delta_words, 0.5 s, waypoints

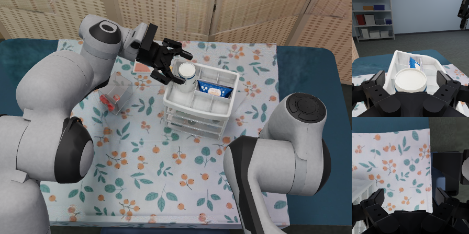R 233 837 252, 0 100 -2, -9 -2 -100, 85. L 43 859 566, 92 30 -26, -27 0 -96, 85. Camera 1142, 1 91 42, 100 -1 0

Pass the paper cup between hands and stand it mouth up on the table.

L right 22 down 10 near 5 tipaway 0
